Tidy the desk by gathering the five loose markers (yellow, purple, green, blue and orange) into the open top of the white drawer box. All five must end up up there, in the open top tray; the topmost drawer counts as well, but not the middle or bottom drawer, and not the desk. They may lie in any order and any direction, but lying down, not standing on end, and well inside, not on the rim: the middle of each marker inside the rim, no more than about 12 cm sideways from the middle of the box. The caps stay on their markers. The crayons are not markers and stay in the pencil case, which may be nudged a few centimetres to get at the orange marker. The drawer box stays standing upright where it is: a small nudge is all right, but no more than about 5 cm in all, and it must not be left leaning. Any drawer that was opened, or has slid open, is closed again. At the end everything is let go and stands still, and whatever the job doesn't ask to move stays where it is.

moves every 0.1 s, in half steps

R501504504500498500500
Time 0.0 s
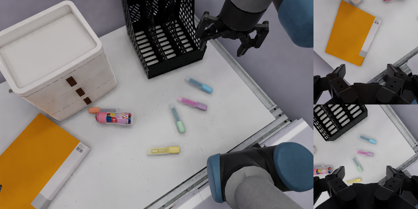C569 R540608329498600501599502484085 L412608248500600498599500487085

R500516512500492500500
R499536525500482500500
R500562539500470500500
R500588551500458498500
R502614559500446498500
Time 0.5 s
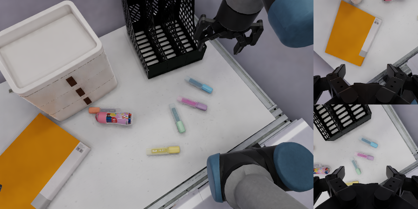C569 R540613333498600501600502495085 L412608248500600498599500487085

R503636565500434498500
R507654564500426498500
R508668560500420498500
R512678549500416498500
R514682538500414498500
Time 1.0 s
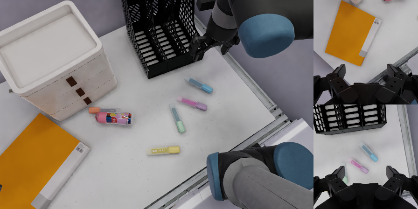C569 R540636343499600501595501532085 L412608248500600498599500487085

R517682525500412498500
R519676512497414496500
R518666500497416496500
R518650490497422496500
R517634482498430498500
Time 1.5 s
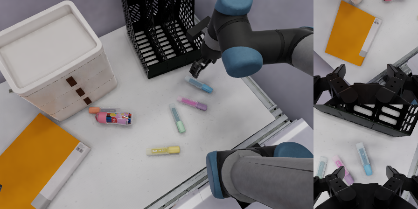C569 R543661346500600501572500570085 L412608248500600498599500487085

R516614478498438498500
R514592477498450498500
R510566480498464498500
R509544484500476500500
R506526489500488500500
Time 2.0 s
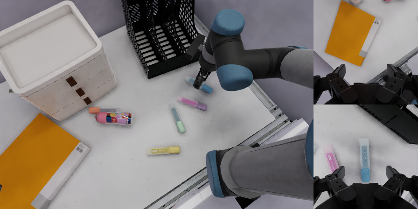C569 R544673344500600500553500585085 L412608248500600498599500487085

R504516491500494500500
R503510493
R501506494
R501504494
R501502496
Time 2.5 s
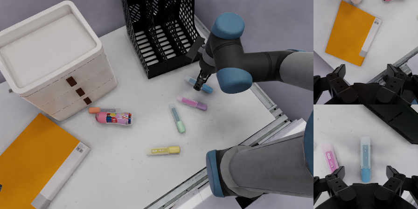C569 R545674343500600501551500586085 L412608248500600498599500487085

hold
hold
hold
hold
R500510502500500500463
R501522504500498500463
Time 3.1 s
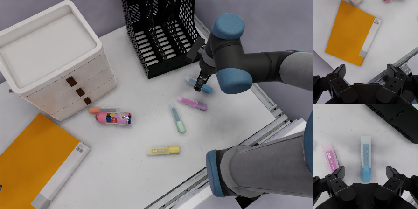C569 R545675342500600500551500586085 L412608248500600498599500487085

R501532504500498500463
R501540504
R500542502500498500476
R500542502500500500491
R500536502
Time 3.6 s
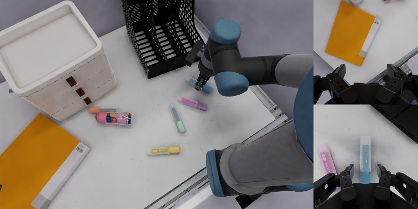C569 R545680343500600500550500586048 L412608248500600498599500487085

R500530502
R500520502
R500512500
R500504500500500500460
R500500500500500500460
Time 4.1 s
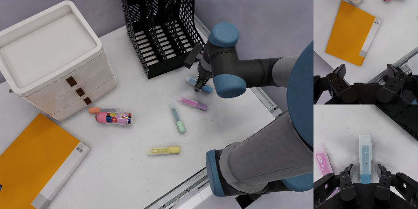C569 R545683343500600500551500586048 L412608248500600498599500487085

R500498500500500500460
hold
R498492502500500500465
R498486502500500500477
R500476500500500500477
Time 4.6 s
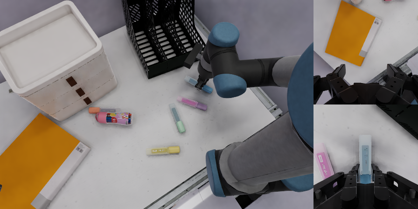C569 R545683342500600499551501586023 L412608248500600498599500487085

R502466500502500500477
R505462493
R507458486
R510458480
R513460475
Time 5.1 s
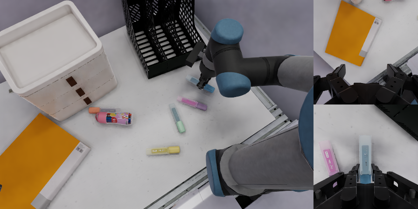C569 R546678341500600500551500586023 L412608248500600498599500487085

R510468478
R507478484
R504486491
R503492495
R502496498
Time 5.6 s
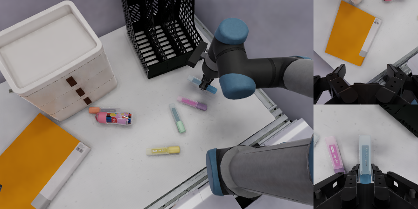C569 R547674338500600500551500586023 L412608248500600498599500487085

hold
hold
hold
R496496503
R484484511500502500490
R463468520500506500490
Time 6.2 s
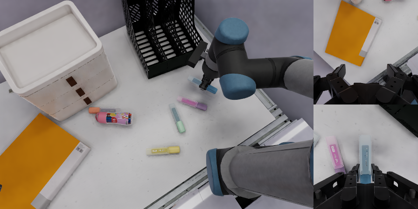C569 R546674338500600500551500586023 L412608248500600498599500487085

R439444531500512500490
R410418539500516500490
R382392541500520500490
R356368534500524500490
R335346522500528500490
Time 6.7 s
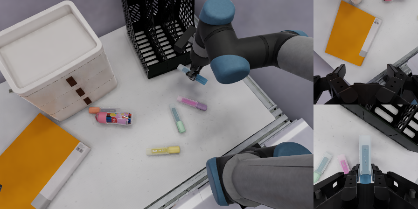C569 R533661344500600500558500582023 L412608248500600498599500487085

R318326501500530500490
R356360495500524502490
R350348476500524502490
R347338454500524502490
R339320433500526500490
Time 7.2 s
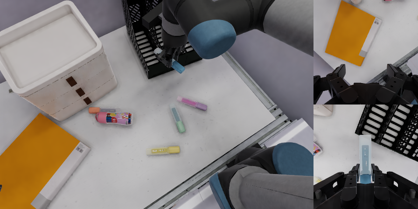C569 R510639342500600499568500573023 L412608248500600498599500487085

R371354441500520500490
R374348424500522500490
R384350414502520500490
R390348402502522500490
R402354400502520502490
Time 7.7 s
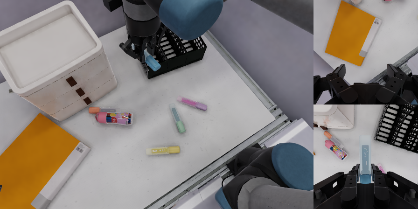C569 R491616331501600500576500565023 L412608248500600498599500487085

R420374408500518502490
R442404428500512502490
R463436450500508502490
R477462470
R487478484
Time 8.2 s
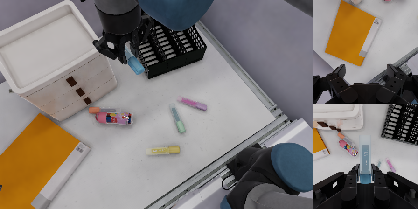C569 R483603321500600500580500560023 L412608248500600498599500487085

R492488491
R493492495
R496496499
R496498501
hold
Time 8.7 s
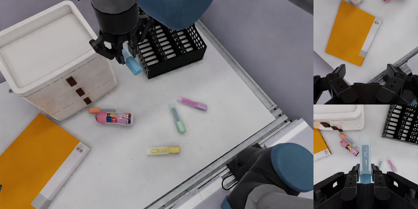C569 R482601320500600500580500559023 L412608248500600498599500487085

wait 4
R490504510
R456506536
R411512572
R361524608
R318544638
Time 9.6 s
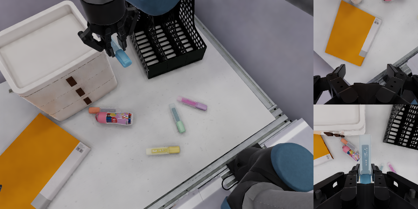C569 R473602327500600500580500560023 L412608248500600498599500487085

R291568654
R331562621
R336576614500498498490
R353580598
R379572578
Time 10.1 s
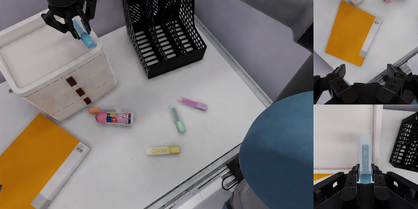C569 R447612346500600500580500560023 L412608248500600498599500487085

R413556555
R447536531
R473520516
R487510507
R495506503
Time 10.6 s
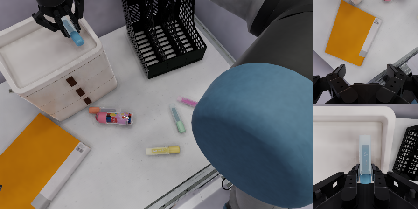C569 R438617351500600500580500560023 L412608248500600498599500487085

R496504503
hold
hold
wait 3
R502506498
R502512498
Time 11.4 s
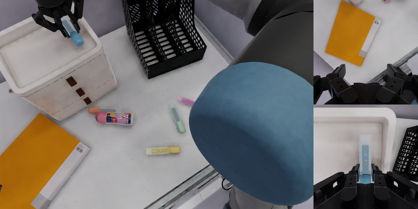C569 R438618352501600500580500560023 L412608248500600498599500487085

R502516498
R502520498
R502516498500500500514
R502514498500500500511
R502510500500500500511
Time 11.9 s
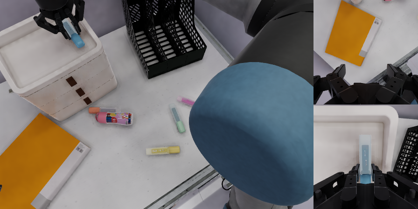C569 R438620352500600500580500560025 L412608248500600498599500487085

R502508500500500500511
R502504500500500500507
R502504498
R502496498
R502490498
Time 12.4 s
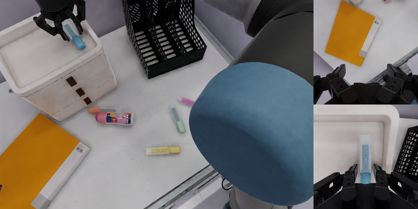C569 R438621352500600500580500560034 L412608248500600498599500487085

R502478500
R502468500
R508460500500500500514
R514454499500500500514
R514460499500500502514
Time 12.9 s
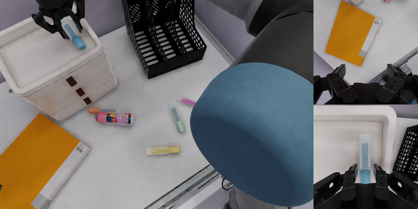C569 R439618351501600500580500560040 L412608248500600498599500487085

R522458499500500502514
R527460501
R533458501
R537458501
R535460501
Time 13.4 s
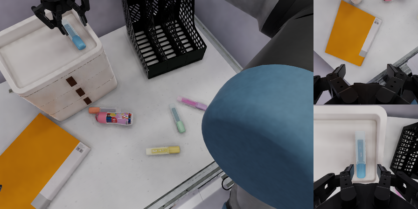C569 R442613351500600500580500560048 L412608248500600498599500487085

R536460499
R536462499
R538460498
R540460498
R538462498
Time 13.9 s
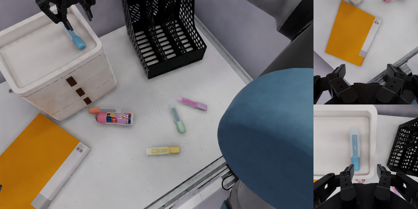C569 R448608351500600500580500560048 L412608248500600498599500487085

R528470498
R520478498
R512484500
R508488498
R506490499
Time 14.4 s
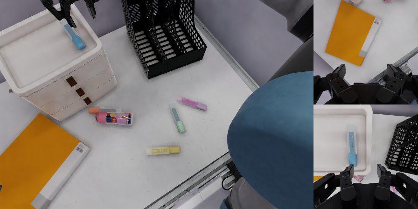C569 R450606351500600500580500560048 L412608248500600498599500487085

R504492499
R504492499
R502494500
hold
hold
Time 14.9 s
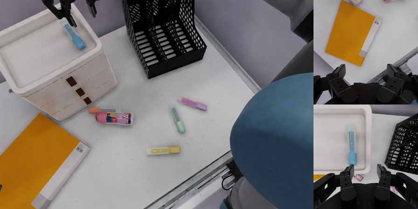C569 R451605351500600500580500560048 L412608248500600498599500487085

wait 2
R503504504
R516514509500496500500
R536530517500492500500
R564552523500488500500
R592572528500482500500
R621594530500478500500
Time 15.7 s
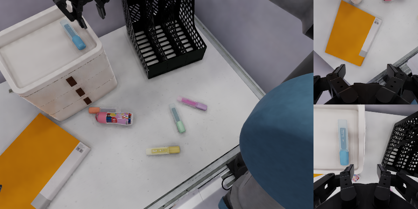C569 R457610354500600500577500564048 L412608248500600498599500487085

R648614526500474500500
R671632518500470500500
R691646503500466500500
R705656486500464500500
R661622481500472500500
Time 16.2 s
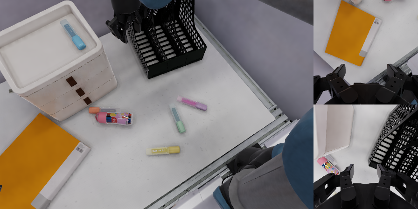C569 R483629356500600500566500575048 L412608248500600498599500487085

R666628465500472500500
R671632446500470500500
R683644425500466500500
R689652406500464500500
R645620419500472500500
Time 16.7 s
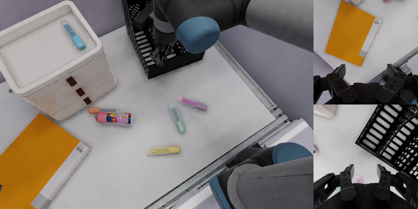C569 R509649348500600500553500585048 L412608248500600498599500487085

R638616408500474500500
R628612400500474500500
R626612388500474500500
R617608384500474500500
R602598389500476500500
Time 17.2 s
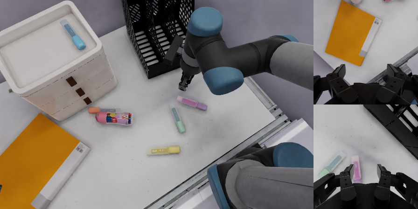C569 R529665334500600500541500591048 L412608248500600498599500487085

R580580404500480500500
R556558427500486500500
R537538451500490500500
R521522471
R511512483
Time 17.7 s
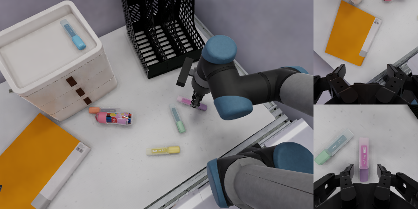C569 R537673324500600500534500594048 L412608248500600498599500487085

R504508491
R503506495
R501504496
R502502498
hold
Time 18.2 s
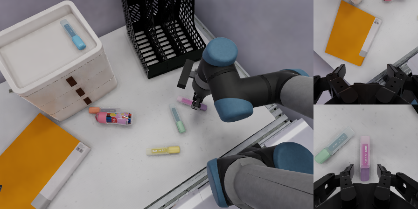C569 R537674323500600500533500594048 L412608248500600498599500487085

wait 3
R498512500500502500500
R498524500500504500500
R496534499500506500500
R496540499500506500500
R497534496
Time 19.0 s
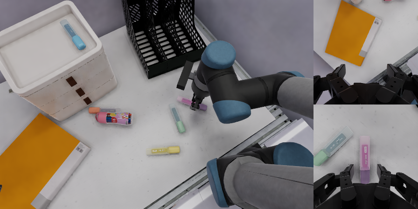C569 R537677323500600500535500594048 L412608248500600498599500487085

R498534498
R498532498
R498528498
R498526498
R500522498
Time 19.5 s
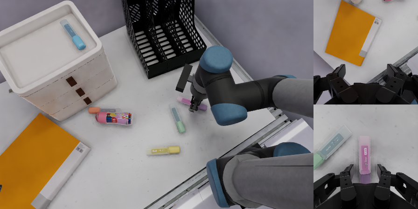C569 R537682323500600500536500593048 L412608248500600498599500487085

R500516498
R500510498
R500504498500502500460
R500502498500502500460
R500500498500502500460
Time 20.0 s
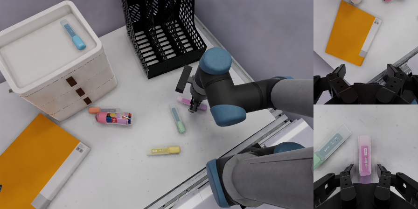C569 R537683323500600500536500593041 L412608248500600498599500487085

R500498498
R500492498500500500465
R500486500500500500477
R500480500500500500477
R498474500500500500477
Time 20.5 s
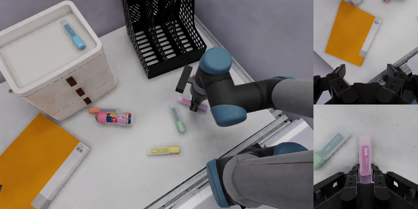C569 R537682322500600500537500593023 L412608248500600498599500487085

R498466502
R498458502
R499464504
R499472504
R499482504
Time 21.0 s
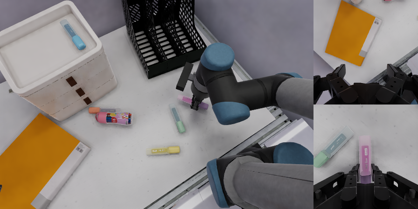C569 R537678322500600499537501593023 L412608248500600498599500487085

R499488504
R499492504
R499494504
R498496502
hold
